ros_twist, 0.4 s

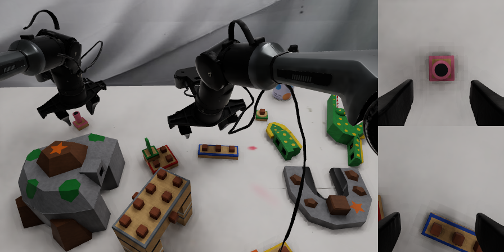R 450 -28 71, 34 10 -93, 29 -96 1, 75. L 534 299 55, 23 25 -94, 69 -72 -2, 57. Camera 27 -15 471, 73 4 -68, 0 -100 -5

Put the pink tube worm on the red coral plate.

right_twist: {linear: {x: 0.000, y: 0.000, z: 0.000}, angular: {x: 0.00, y: 0.00, z: 0.00}}
right_gripper: {position: 0.076}
left_twist: {linear: {x: -0.001, y: 0.000, z: -0.001}, angular: {x: 0.00, y: 0.00, z: 0.00}}
left_gripper: {position: 0.055}
